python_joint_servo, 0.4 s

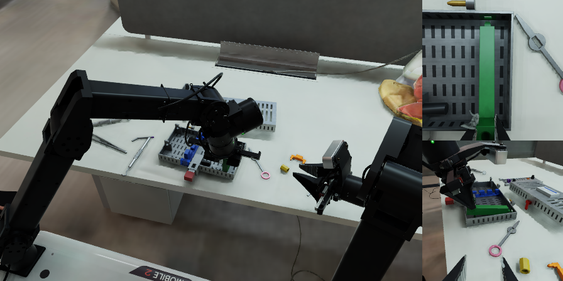R joints -18 105 51 -26 -81 -82, 334 -226 92, 31 93 -17, 95 -32 0, 28. L joints -52 128 108 -55 -17 -46, 351 -45 50, 36 -3 -93, -4 -100 1, 14. Camera -213 -181 690, 68 21 -70, 30 -95 0
right.servo_j([-0.321, 1.830, 0.887, -0.457, -1.409, -1.428])
right.gripper.move(0.028)
left.servo_j([-0.909, 2.230, 1.882, -0.961, -0.298, -0.802])
left.gripper.move(0.014)

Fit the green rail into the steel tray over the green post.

right.gripper.move(0.029)
left.servo_j([-0.906, 2.225, 1.859, -0.929, -0.302, -0.802])
left.gripper.move(0.000)
